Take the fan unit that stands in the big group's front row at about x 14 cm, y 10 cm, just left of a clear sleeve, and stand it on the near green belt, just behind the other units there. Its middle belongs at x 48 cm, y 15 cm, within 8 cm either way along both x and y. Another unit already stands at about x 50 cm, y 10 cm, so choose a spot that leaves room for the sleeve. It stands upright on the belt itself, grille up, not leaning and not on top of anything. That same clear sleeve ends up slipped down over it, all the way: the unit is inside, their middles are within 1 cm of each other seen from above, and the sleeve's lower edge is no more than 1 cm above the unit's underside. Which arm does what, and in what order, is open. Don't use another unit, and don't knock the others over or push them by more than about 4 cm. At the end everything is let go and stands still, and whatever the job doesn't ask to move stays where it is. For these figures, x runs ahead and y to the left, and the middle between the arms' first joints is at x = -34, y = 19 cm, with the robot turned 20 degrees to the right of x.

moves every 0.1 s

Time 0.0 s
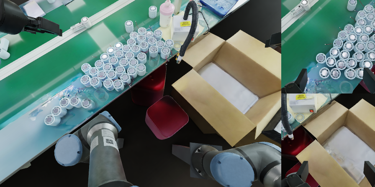C571 R598584314505587549600498492087 L419584335505587549599502486087

L507506502499497499500
L513512504498493498500
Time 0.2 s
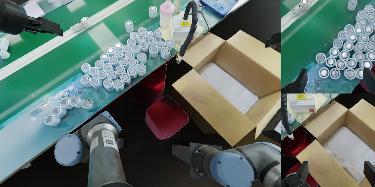C571 R598584314505587549600498492087 L420585335504587549599502489087

L528526507495487497482
L536534509493482496482
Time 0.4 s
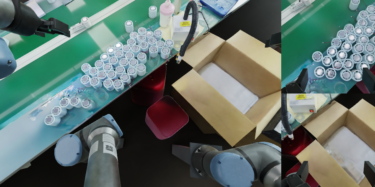C571 R598584314505587549600498492087 L425590337502589546600500497078

L548544512491478495484
L550547514491476494500
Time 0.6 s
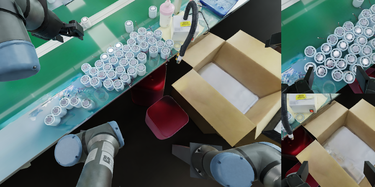C571 R598584314505587549600498492087 L434598339498591541599496512069

L553549514491475494500
L553549514491475494500
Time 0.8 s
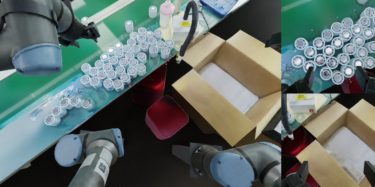C571 R598584314505587549600498492087 L444607341496594535596494528069

L553549513490475494500
L553549513490475494500
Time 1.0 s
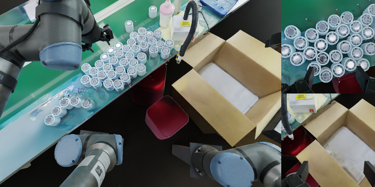C571 R598584314505587549600498492087 L454616343494596528590493544069

L553547514490474494500
L553548514491474495500
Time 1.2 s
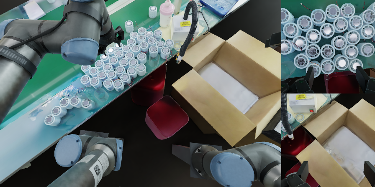C571 R598584314505587549600498492087 L463625346494598521581493558069

L552549514491474494500
L551551513491475494500
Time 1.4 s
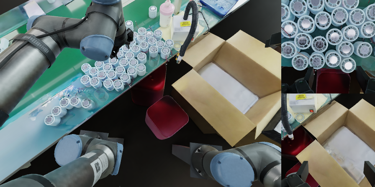C571 R598584314505587549600498492087 L473634348494599514570494571069

L549553513491475494500
L547555512490475494500
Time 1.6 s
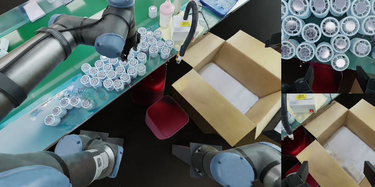C571 R598584314505587549600498492087 L482644350496600507557496582069

L539554510492479495500
L532552508494484496500
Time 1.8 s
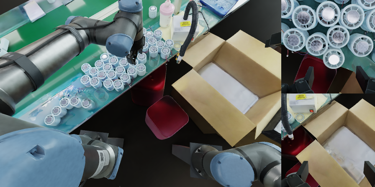C571 R598584314505587549600498492087 L489653352499600502546499589069

L519540505497492498500
L510530502498497499500
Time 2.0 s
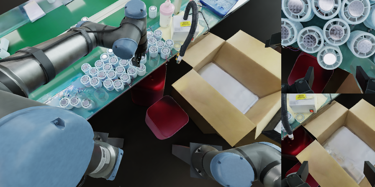C571 R598584314505587549600498492087 L492661353500600500541500591069

L503514500
L501507500
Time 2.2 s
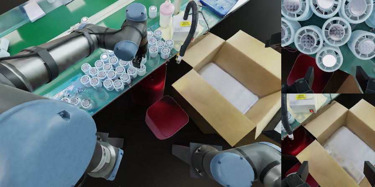C571 R598584314505587549600498492087 L492663353500600500541500591069

hold
hold
L499508497500499500500
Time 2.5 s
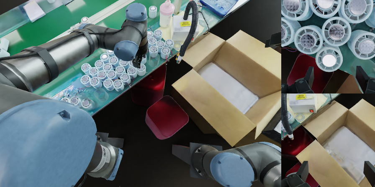C571 R598584314505587549600498492087 L492663353500600500541500591069

L498516494
L497522493500498500500
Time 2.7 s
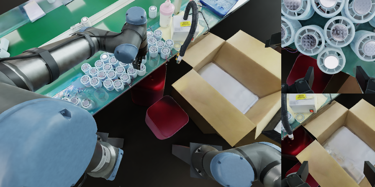C571 R598584314505587549600498492087 L492667352500600500541500591069

L497524495
L498521498
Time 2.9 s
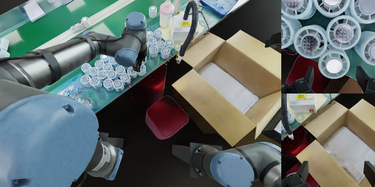C571 R598584314505587549600498492087 L491671351500600500540500592069

L499519499
L500516500
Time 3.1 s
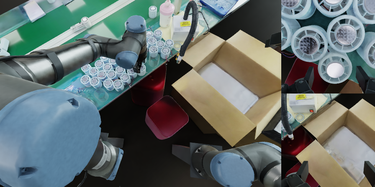C571 R598584314505587549600498492087 L491674351500600500540500592069

L500516500
L500514500
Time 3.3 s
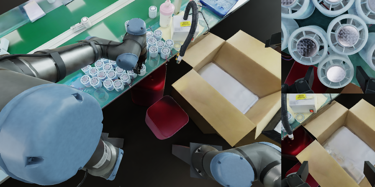C571 R598584314505587549600498492087 L491677351500600500540500592069

L500513500
L500508500500500500460
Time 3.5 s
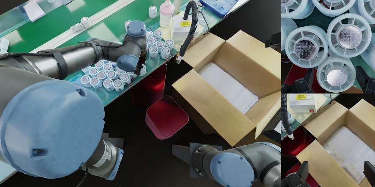C571 R598584314505587549600498492087 L491679351500600500540500592068

L500503500500500500460
L500500500500500500460
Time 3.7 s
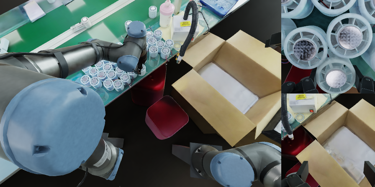C571 R598584314505587549600498492087 L491679351500600500540500592057

L500500500500500500460
L500500500500500500460
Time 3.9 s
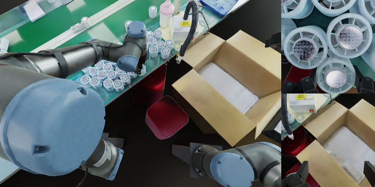C571 R598584314505587549600498492087 L491679351500600500540500592056

L500500500500500500460
L500490500
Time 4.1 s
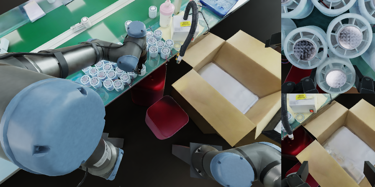C571 R598584314505587549600498492087 L491679351500600500540500592056

L500480500
L500458500
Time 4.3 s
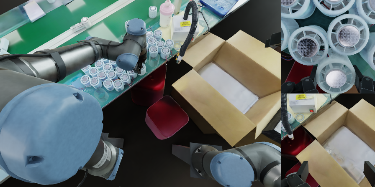C571 R598584314505587549600498492087 L491675350500600499540500592056

L500445501
L493439516
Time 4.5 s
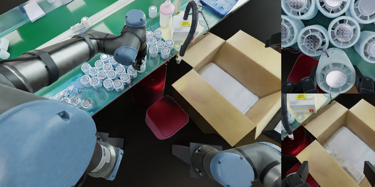C571 R598584314505587549600498492087 L491664351500600500540500592056

L485445530
L473466550
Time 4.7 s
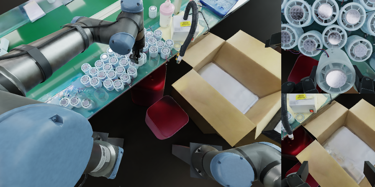C571 R598584314505587549600498492087 L488655357500600500540500592056

L467483559
L463499567
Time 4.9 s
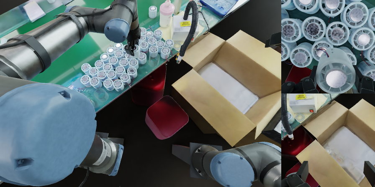C571 R598584314505587549600498492087 L482653369500600500540500592056

L464501566
L464504566
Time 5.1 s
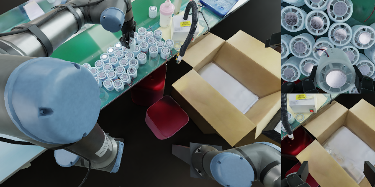C571 R598584314505587549600498492087 L475653381500600500540500592056

L464504566
L463504567
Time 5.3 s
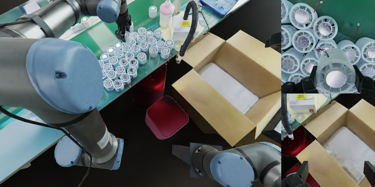C571 R598584314505587549600498492087 L469653393500600500540500592056

L463503567
L464511565
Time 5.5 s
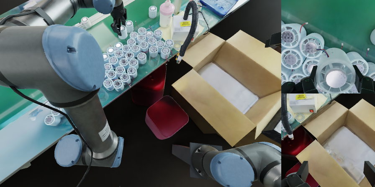C571 R598584314505587549600498492087 L462654406500600500540500592056

L466519562
L474537546
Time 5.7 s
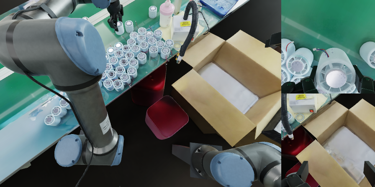C571 R598584314505587549600498492087 L457658417500600500540500592056

L482547532
L492544514
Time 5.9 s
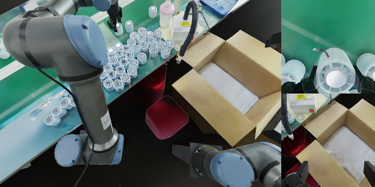C571 R598584314505587549600498492087 L454667422500600500540500592056

L496532507
L499515501
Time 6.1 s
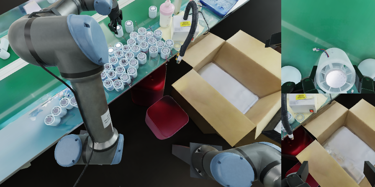C571 R598584314505587549600498492087 L454672423500600500540500592056

L499508500
hold
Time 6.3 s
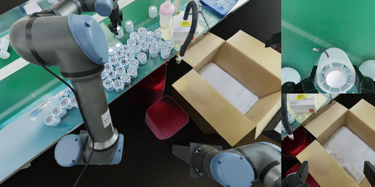C571 R598584314505587549600498492087 L454673422500600500540500592056

hold
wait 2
L500505500
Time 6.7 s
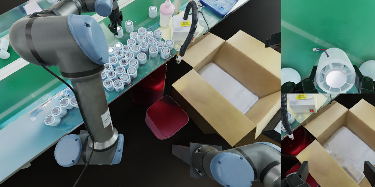C571 R598584314505587549600498492087 L453673423500600500540500592056

L500510500
L500513500
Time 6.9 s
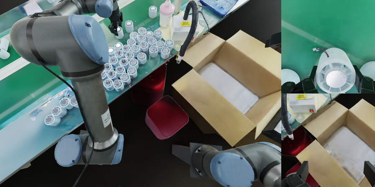C571 R598584314505587549600498492087 L453675423500600500540500592056

L500511500
L500508500
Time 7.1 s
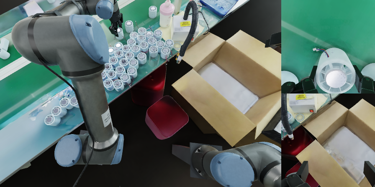C571 R598584314505587549600498492087 L453677423500600500540500592056

L500507500
L500504500
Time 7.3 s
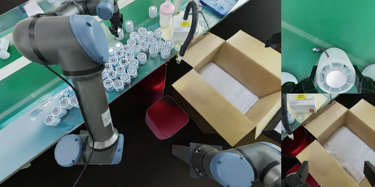C571 R598584314505587549600498492087 L453678423500600500540500592056

L500502500
L500500500500500500523
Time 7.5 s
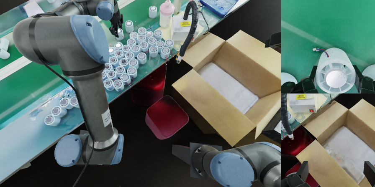C571 R598584314505587549600498492087 L453678423500600500540500592056

L500499500500500500523
L500499500500500500523
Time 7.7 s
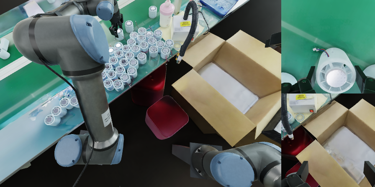C571 R598584314505587549600498492087 L453678423500600500540500592069

L500499500500500500516
hold
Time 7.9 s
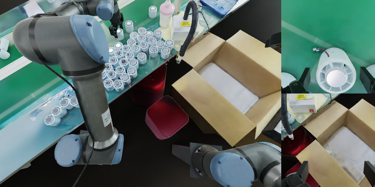C571 R598584314505587549600498492087 L453678423500600500540500592079

hold
hold
L500489500
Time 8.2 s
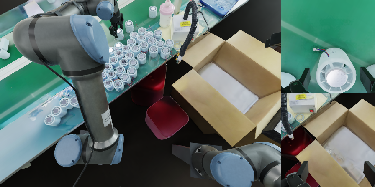C571 R598584314505587549600498492087 L453678423500600500540500592079

L500480500
L502459498
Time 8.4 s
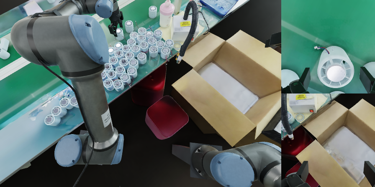C571 R598584314505587549600498492087 L453674422500600500540500592079

L505445496
L522446479500501500500
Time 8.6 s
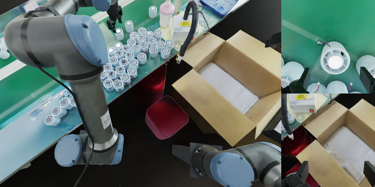C571 R598584314505587549600498492087 L455663421500600500540500592079

L538458464500503500500
L551478450500504500500
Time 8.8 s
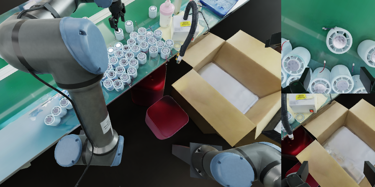C571 R598584314505587549600498492087 L462657414500600499542500591079

L552489448501503500500
L554498446501503500500
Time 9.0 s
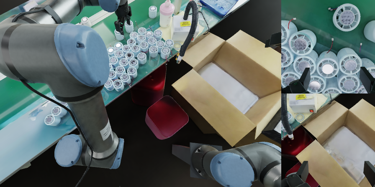C571 R598584314505587549600498492087 L472655404500600500543500590079

L554499446500503500500
L555499446500504500500
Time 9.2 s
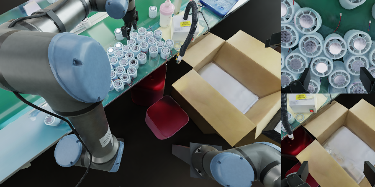C571 R598584314505587549600498492087 L481655394500600500545500589079

L555500446500503500500
L555500446501503500500
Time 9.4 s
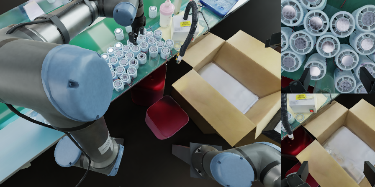C571 R598584314505587549600498492087 L491655384500600500547500588079

L554501446500503500500
L550506450500503500500
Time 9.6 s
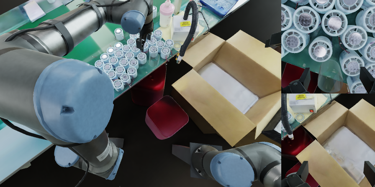C571 R598584314505587549600498492087 L499655376500600500548500588079

L546511455500503500500
L531517470
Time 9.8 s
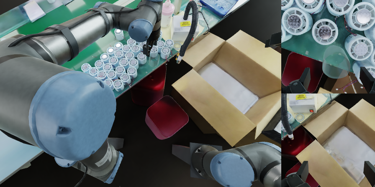C571 R598584314505587549600498492087 L509658366500600500550500586079

L518518482
L506512494
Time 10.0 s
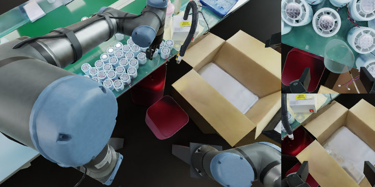C571 R598584314505587549600498492087 L511661364500600500551500586079

L503506497
hold
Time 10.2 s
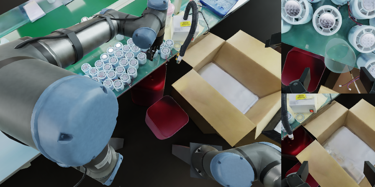C571 R598584314505587549600498492087 L512661363500600500551500586079

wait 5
L499503506500509500500
L499507512500519500500
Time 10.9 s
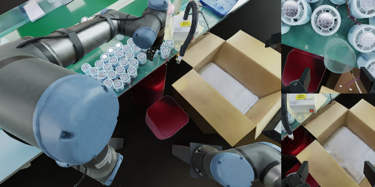C571 R598584314505587549600498492087 L512662364500600500556500583079

L498514513500518500500
L499520509500510500500
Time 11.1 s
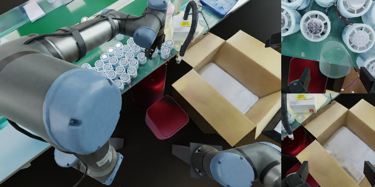C571 R598584314505587549600498492087 L512665367500600500565500576079

L499521504
L499520501
